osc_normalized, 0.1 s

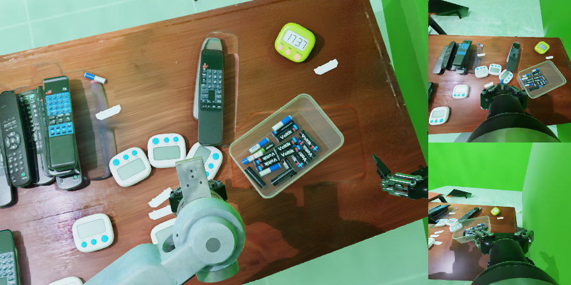R 423 -325 168, 79 23 -56, 28 -96 -1, 103. L 398 34 116, 41 5 -91, 13 -99 0, 9. Camera 175 22 1219, 26 -3 -97, -10 -99 0

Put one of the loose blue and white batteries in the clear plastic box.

[0.000, 0.000, 0.000, 0.000, 0.000, 0.000, -1.00, 0.024, -0.091, -0.002, -0.006, -0.007, -0.009, 1.00]
